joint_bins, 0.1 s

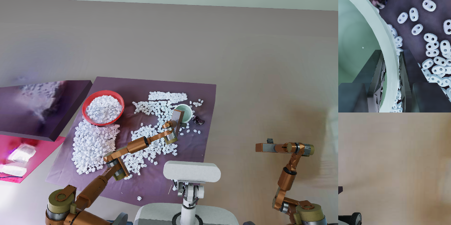R joints 157 -68 -63 -116 15 125 -3, 427 -465 163, 29 -1 -96, -1 -100 0, 84. L joints -5 88 -40 -78 -17 83 39, 574 17 145, 47 -26 -84, -82 21 -52, 8. Camera 6 54 1358, 46 3 -89, 6 -100 0

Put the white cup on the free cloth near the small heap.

128 128 128 128 128 128 128 254 131 126 134 111 125 143 121 7
